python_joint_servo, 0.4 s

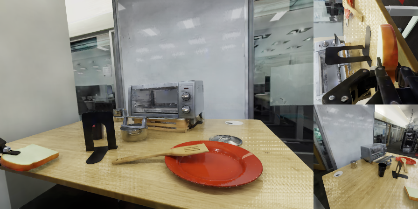R joints 52 27 15 -147 -66 99 87, 278 141 52, 61 -73 -31, -20 23 -95, 18. Camera 79 -474 246, 88 46 -13, 45 -89 -7
arm.servo_j([0.899, 0.473, 0.259, -2.573, -1.154, 1.728, 1.522])
arm.gripper.move(0.018)

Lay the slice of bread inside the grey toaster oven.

arm.servo_j([0.921, 0.399, 0.289, -2.588, -1.097, 1.626, 1.476])
